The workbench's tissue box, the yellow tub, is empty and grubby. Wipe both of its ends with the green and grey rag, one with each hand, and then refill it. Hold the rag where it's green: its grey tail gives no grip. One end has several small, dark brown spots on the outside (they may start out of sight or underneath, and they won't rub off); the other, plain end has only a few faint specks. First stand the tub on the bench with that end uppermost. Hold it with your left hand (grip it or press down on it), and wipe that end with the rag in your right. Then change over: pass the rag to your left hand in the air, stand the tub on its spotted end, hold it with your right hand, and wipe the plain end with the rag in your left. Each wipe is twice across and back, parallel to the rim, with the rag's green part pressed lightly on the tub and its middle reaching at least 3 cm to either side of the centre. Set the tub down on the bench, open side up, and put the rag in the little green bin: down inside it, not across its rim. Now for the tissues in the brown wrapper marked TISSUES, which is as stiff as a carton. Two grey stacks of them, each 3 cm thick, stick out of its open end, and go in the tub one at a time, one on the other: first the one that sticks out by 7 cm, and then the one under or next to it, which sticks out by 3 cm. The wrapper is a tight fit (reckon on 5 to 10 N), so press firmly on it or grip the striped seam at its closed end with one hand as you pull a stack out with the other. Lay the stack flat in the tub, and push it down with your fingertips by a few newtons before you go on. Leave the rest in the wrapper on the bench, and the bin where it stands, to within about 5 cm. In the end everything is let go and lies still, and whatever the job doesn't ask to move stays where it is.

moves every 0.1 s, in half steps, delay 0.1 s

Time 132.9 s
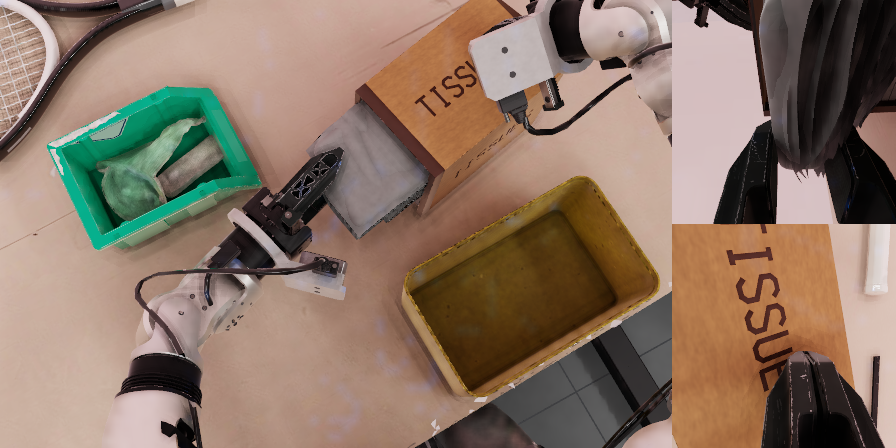C576 R530679333446579528466449579000e573645280 L500683310572499569500600501021e463662239

R506524492494500495500 L500500500500500500480
R506524492494500495500 L501500498500500500480
R506524492494500495500
R505522494494500495500
R505524494494500495500
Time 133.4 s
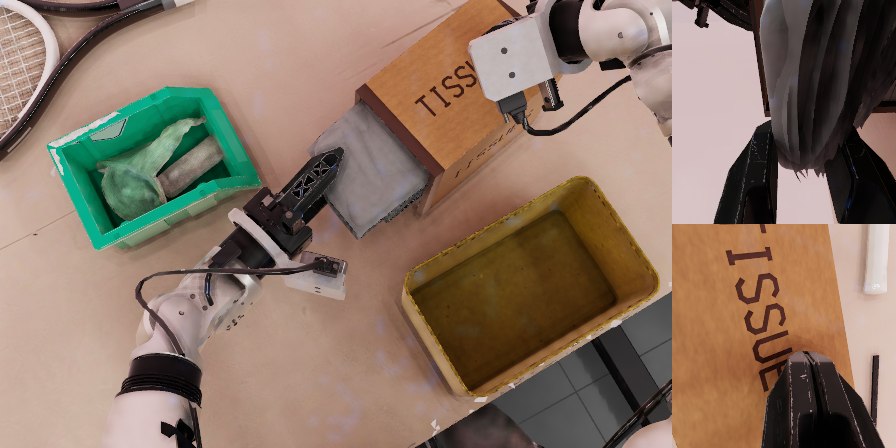C576 R530679333446579528466449579000e573645279 L500683310572499569500600502021e463662239

R507524495494500495500
R505522494494500495500
R506522492494500495500
R506524492494500495500
R505522494494500495500
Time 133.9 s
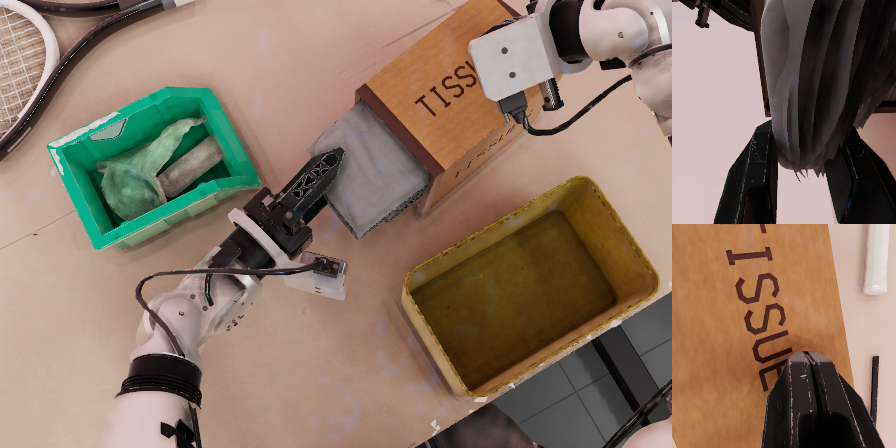C576 R530679333446579528466449579000e573645280 L500683310572498569500600502021e463662239

R507522495494502495500
R506524492494502495500
R506524492494500495500
R506524492494500495500
R506524492494500495500
R506522492494500495500
R509524496494500495500 L490500493
R511524496494500495500 L482500487
